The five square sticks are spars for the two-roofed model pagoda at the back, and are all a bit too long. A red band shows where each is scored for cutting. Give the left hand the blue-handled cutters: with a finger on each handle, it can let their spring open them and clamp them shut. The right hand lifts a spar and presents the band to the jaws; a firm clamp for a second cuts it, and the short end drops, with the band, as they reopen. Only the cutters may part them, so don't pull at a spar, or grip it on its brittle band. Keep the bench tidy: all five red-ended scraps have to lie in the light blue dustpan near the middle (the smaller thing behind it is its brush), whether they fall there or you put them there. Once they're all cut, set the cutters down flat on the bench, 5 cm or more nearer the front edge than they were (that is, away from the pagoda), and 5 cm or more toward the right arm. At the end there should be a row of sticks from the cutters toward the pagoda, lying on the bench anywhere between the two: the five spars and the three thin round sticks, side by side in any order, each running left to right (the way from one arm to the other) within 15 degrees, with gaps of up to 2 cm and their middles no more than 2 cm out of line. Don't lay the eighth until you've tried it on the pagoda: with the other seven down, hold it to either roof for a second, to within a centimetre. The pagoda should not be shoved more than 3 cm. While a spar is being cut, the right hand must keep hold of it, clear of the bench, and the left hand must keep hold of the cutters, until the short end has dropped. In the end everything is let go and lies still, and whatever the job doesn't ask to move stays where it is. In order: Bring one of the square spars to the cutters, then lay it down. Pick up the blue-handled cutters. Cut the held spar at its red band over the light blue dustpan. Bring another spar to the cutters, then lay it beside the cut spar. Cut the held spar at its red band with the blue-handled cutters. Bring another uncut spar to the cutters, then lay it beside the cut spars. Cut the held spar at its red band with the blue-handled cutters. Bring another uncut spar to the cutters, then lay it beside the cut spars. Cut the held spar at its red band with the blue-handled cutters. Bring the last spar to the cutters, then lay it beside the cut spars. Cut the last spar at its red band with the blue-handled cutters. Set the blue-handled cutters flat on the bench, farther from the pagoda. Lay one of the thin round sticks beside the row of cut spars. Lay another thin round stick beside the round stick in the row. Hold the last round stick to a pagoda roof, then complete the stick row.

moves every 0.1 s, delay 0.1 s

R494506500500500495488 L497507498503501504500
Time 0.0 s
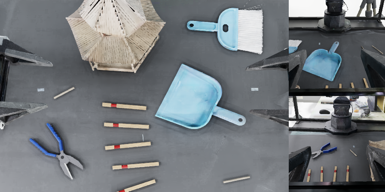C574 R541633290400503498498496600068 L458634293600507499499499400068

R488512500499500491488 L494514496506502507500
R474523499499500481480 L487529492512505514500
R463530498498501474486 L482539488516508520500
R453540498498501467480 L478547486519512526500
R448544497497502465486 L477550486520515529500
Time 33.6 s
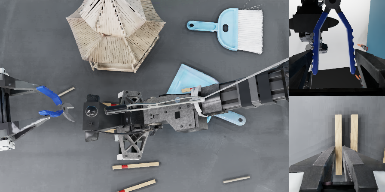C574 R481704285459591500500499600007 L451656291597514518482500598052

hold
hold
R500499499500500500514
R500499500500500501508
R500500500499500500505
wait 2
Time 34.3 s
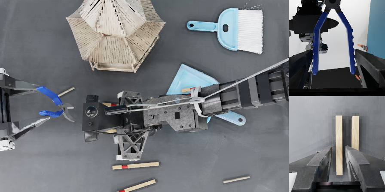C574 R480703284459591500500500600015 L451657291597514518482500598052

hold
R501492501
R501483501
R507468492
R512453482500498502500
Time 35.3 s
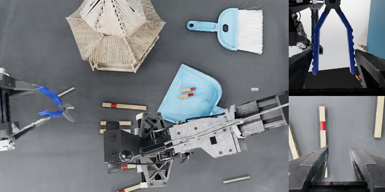C574 R494695268460591497492500600026 L451657291597514518482500598052

R509520493
R503513501
R504510501
R504507502
R504506502
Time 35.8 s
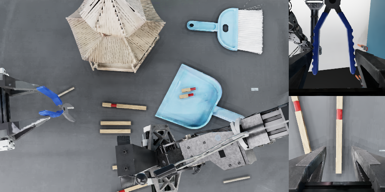C574 R497699264458590495489500599030 L451657291597514518482500598052

R504506502
R504506502
R503505502
R502503501
R501502500
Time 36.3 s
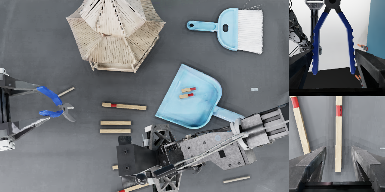C574 R498701264458591496490500599030 L451657291597514518482500598052

hold
hold
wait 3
R500503499
R500507498500501500500
R499507498
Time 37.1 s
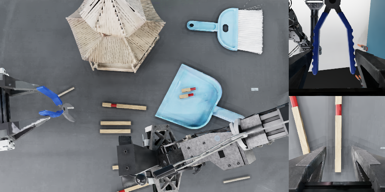C574 R498702264459591496490500600030 L451657291597514518482500598052

R499506499
R500504498
R500501498
R500500498
hold
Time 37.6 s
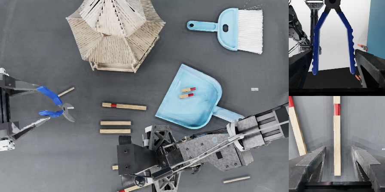C574 R497704264459591496491500600030 L451657291597514518482500598052

hold
hold
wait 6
R500500500501500500470
R499499500500500500470
R500499499500500500484
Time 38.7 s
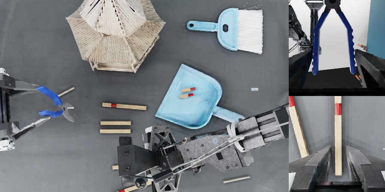C574 R498704264458591496491500600012 L451657291597514518482500598052

R500500500500500500494
R499499500500500500494
R500500500500500500494
R500491500
R500483500
R504462505501499499494
R506443508
R518447526500495500494 L510500502501497501500
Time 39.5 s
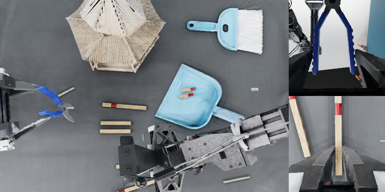C574 R500699265462593497490499600007 L451657291597514518482500598052

R533464543500493498494 L519499504502495502500
R545484556500495496494 L542495510501492502500
R550494558500497496494 L560492513501491501500
R551498555499498498494 L573492517500493500500
R551500554498499498494 L578491516499497499500
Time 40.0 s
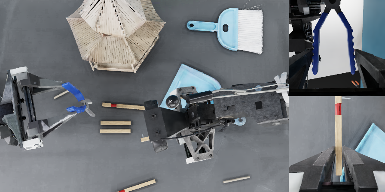C574 R517689283468594494478498598007 L466657293595517526474497596052

R549501552498502500494 L581490517498501498500
R546501549498504501494 L581490517498503497500
R535501536499505501494 L581489517499505496500
R525501525499505501494 L581487517500506496500
R513500512 L568499515501505496500
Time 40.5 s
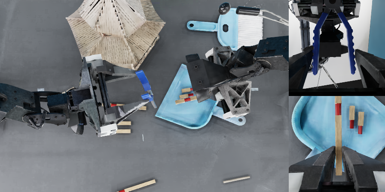C574 R536689304468595494479500598007 L502657299596517522477501597052

R505500506 L556510513501504496500
R502500502 L535514509500502497500
L520511507500501496500
L510502506500499496500
L507495506500499496500
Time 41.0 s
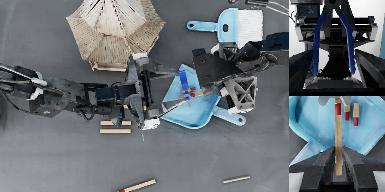C574 R538689306468594493480500598007 L519667302597517517483500599052

L505489505500499496500
L503486505499499496500
L503485505499498496500
L503484504499498496500
L503484504499498496500
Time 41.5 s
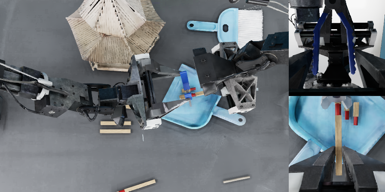C574 R538689306467594493481500598007 L520669303597517517483500599052

L503485503500499496500
L502486503500499496500
L501488503500499497500
L500491502
L500491500
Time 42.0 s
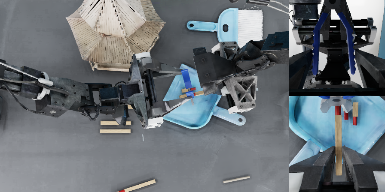C574 R538689306467594494481500598007 L521667303597515518482501598052

L500493500
L500496500
hold
hold
hold
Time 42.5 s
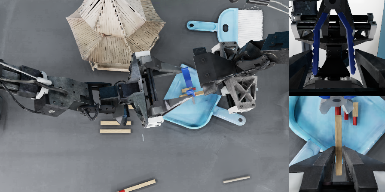C574 R538689306467594493481500598007 L521666304597514518482501598052

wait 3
L500500500500500500460
L500501501500500500460
L500500500500500500460
L500501500500500500469
L500501499500501500469
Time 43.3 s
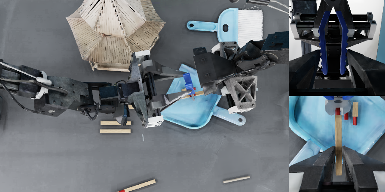C574 R538689306467594493481500598007 L521665304597514518482501598032

L500501500500500500469
hold
hold
hold
hold
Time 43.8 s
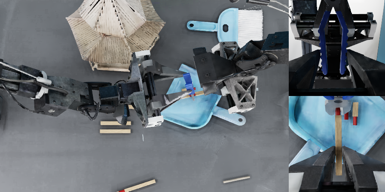C574 R538689306467594493481500598007 L521665304597514518482501598032

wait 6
L500500500500500500518
L500501500500500501518
L500500500500500500514
hold
hold
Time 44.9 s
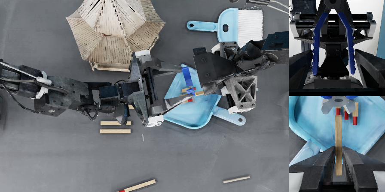C574 R538689306467594493481500598007 L521665304597514518482501598052

hold
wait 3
L493494499
L486489498
R492499496 L467480494500499501500
R486498493500499500494 L452475491
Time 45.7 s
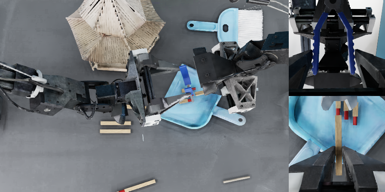C574 R538689306467594494481500598007 L518662304597513519481501598052

R467495484 L436484484500497502500
R453494479 L428495482501495503500
R440495473501500501494 L423503481501495503500
R434496470501502502494 L422507483501495503500
R432499468501504502494 L422509485501497503500
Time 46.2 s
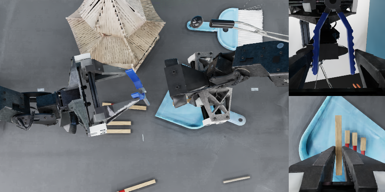C574 R521688299467594494483500599007 L490654298596514525475499597052

R431500469501505503494 L422510486501499503500
R431502469501506504494 L426510487500503502500
R430501469500507505494 L430511487499506501500
R437510471500507506494 L447512491499507501500
R443518474500507507494 L463512493499507501500
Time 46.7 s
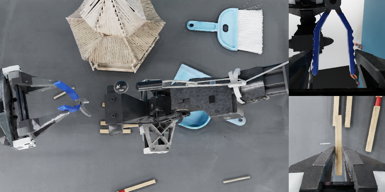C574 R493691285464593498494500600007 L458654292597512523477501597052

R462523483500504506494 L480512498500504503500
R477522491500502505494 L491511498502503503500
R488516497500501503494 L497511499503501503500
R492510498 L499511498503501504500
R492502499500500503494 L499511498504501504500
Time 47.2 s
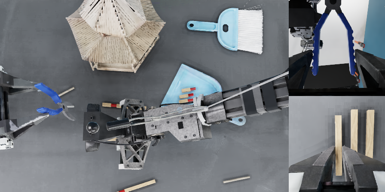C574 R482703280461592500500500600007 L452654291598511519480504598052

R493499499 L499511497503502504500
R494498499 L500509498503502503500
R496497500 L500506499
R496497500 L500503500
R497498500
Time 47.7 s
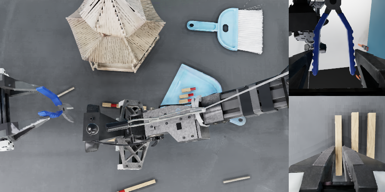C574 R481704280460592500500500600007 L451656290598514517482501598052

R497498500
R497498500
R497497500
R497497500
R497497500
R498497500
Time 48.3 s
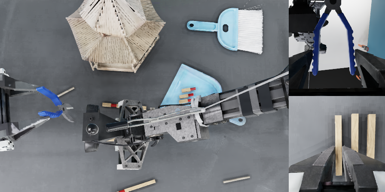C574 R481704280459591500500500600007 L451656290597514517482500598052

R499497500
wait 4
R500499500500500500514
R500499500500500500508
R500499500500500500505
hold
hold
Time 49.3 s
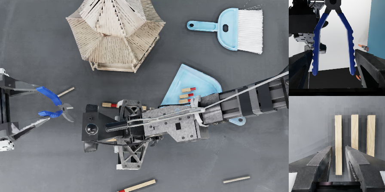C574 R481704280459591500500500600015 L451657291597514518482500598052

hold
R499489499
R499480499
R507467486500495501500
R514458472500491501500
R527469449500484501508
R538488435500479500508
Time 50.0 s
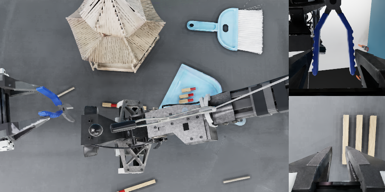C574 R483693275459591498494500600017 L451657290597514517482500598052

R538509436500479499511
R533521445500481500507
R522527469500489500506
R512527488500495500500
R506521500
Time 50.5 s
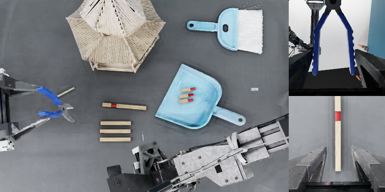C574 R495696252459590487469500595030 L451657290597514517482500598052

R506517502
R506512502
R506511502
R506511502
R506511501
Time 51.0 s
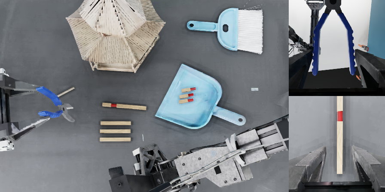C574 R495699251459590487468500595031 L451657290597514517482500598052

R504508502
R503505501
R502502501
hold
hold
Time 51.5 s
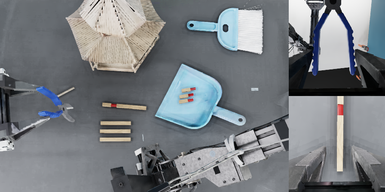C574 R496701252461591487468500595031 L451657290597514517482500598052

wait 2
R499503500499501500500
R498507500
R500509500
R499507501
R500504501
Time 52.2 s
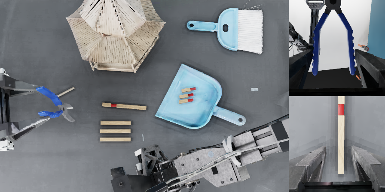C574 R496703252460591486468500595031 L451657290597514517482500598052

R500502501
hold
hold
R500501501500501500470
R500501501500501500470
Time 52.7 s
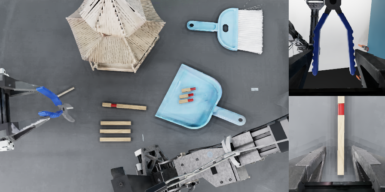C574 R496704252460591486468500595024 L451657290597514517482500598052

R500500501500501500483
R501500501500501499494
R500500501500500500494
R500500501500500500494
R500490501
R500480501
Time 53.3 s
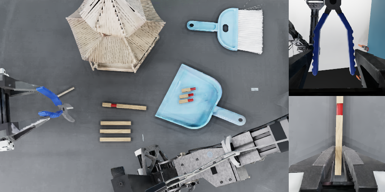C574 R496704252460591487469500595007 L451657290597514517482500598052

R506460508501500499494
R509440514501499500494
R523448532501498500494 L509500502501497501500
R538469548501498498494 L519499503502495502500
R548488558501500497494 L542495506501493502500
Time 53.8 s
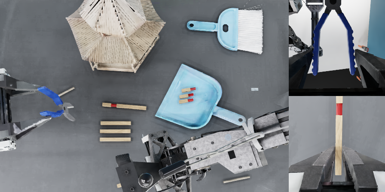C574 R503690260465593488467499594007 L453657291597515519481498598052

R550495560500502497494 L560493507500492501500
R551498559500504498494 L573492511499494500500
R550499559500505499494 L578492510
R548500556499507500494 L581491510498502498500
R547502554499509500494 L582490510498504497500
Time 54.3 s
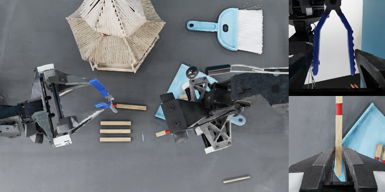C574 R525689288469595491471500596007 L480657295595518527473497596052

R535501540499508501494 L582490510498505496500
R524501527499506501494 L581487510499506496500
R512500511 L568500508499506496500
R505500502 L555512507500505496500
R501500498 L535515504500503497500
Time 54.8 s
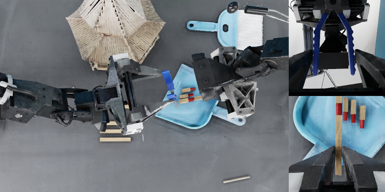C574 R537689303467594493481500598007 L513660299597517519480500598052

R500500498 L520512502500501497500
R499500497 L511502501499500496500
R499500497 L507495501499499495500
L506489501499499495500
L504487501499500496500
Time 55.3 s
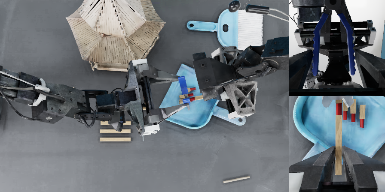C574 R537689303467594493481501598007 L519669300597517517482499598052

L504485501498500496500
L503485501498499496500
L503486501499499497500
L503486501499499497500
L502487500499500497500
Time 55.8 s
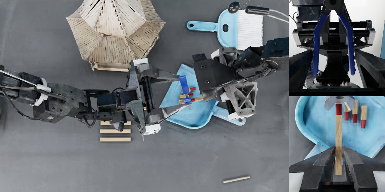C574 R537689303467594493481501598007 L520668300597516517483500598052

L501489500
L501490500
L500491500
L500494500
L500497500
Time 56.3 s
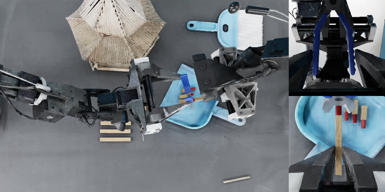C574 R537689303467594493481501598007 L520666300597514517482501598052

hold
hold
hold
L500499501500499500460
L500500500500500500460
L500500500500500500461
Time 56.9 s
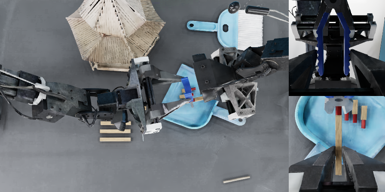C574 R537689303467594493481501598007 L520666300597514517482501598036

L500500500501500500469
L500500500501500500469
L500501500500500500469
hold
hold
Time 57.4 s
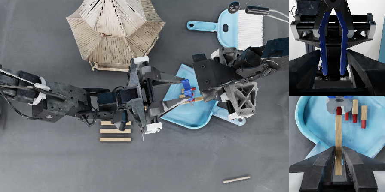C574 R537689303467594493481501598007 L520666300597514518482501598032

hold
hold
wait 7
L500500500500500500518
L500500500500500500518
L500501500500500500514
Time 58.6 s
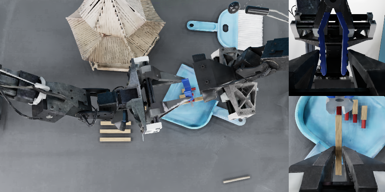C574 R537689303467594493481501598007 L520665300598514518482501598043

hold
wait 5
L493495499
L487490498
R491498496 L468480494501499501500
R482497491 L452474492501498502500
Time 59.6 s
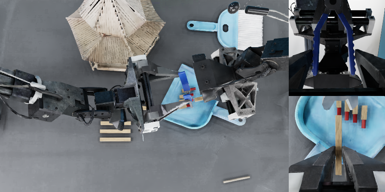C574 R537689303467594493481501598007 L518663301597513518481501598052

R462495481 L437482487501497502500
R446494473 L428494484500496503500
R434495466501501501494 L423503486501495503500
R429497464501503501494 L422505487502495503500
R427499464501506503494 L422508488502498503500
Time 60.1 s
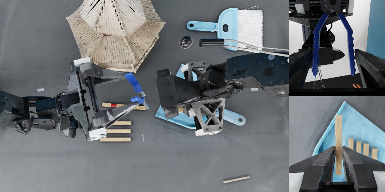C574 R517688293468594494484501599007 L490655296596514525474499597052

R426501464501507504494 L422508489502500503500
R427504464501508506494 L426510490501503502500
R427507466501510507494 L431511490500506501500
R447516475501507507494 L448511493499507501500
R466525485500504505494 L463511495499507501500
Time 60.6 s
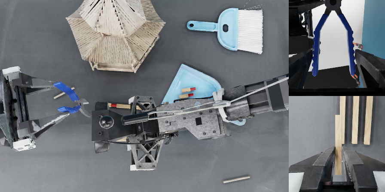C574 R487694277463593499498500600007 L459654291597512523477501597052

R482521495500502504494 L480511498500504502500
R489513500500501504494 L491511499502502503500
R493504500500500503494 L496511499503501504500
R495500501 L498510499504501503500
R497497501 L499510498504502503500
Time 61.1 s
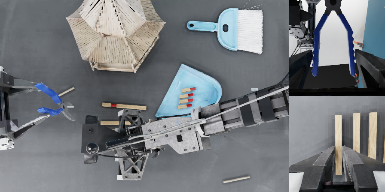C574 R481704274460592500500500600007 L452654291597511519480504598052

R498496501 L499510498504502503500
R498497502 L499508498503501503500
R498497501 L500505499
R498497501 L500504499
R499496501
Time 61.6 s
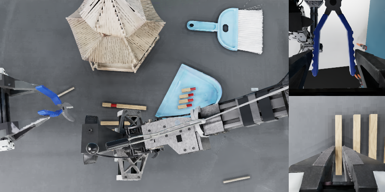C574 R481704274460591500499500600007 L451656291597513519481501598052

R499497501
R499497501
R499497500
R499497500
R499497500
R499497500
R500497500
R499497500
R499498500
R499498500
R499498500
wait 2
R499498500
R500497500
hold
R499498500
R499498500
hold
R500498500500500501514
R499499500500500501508
R500500500500500500505
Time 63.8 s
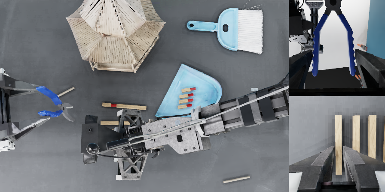C574 R480703274459591500500500600013 L451656291597514519481500598052

hold
R502502500
hold
R501493500
R501485500
R504472512502501500500
R508463523505502500500
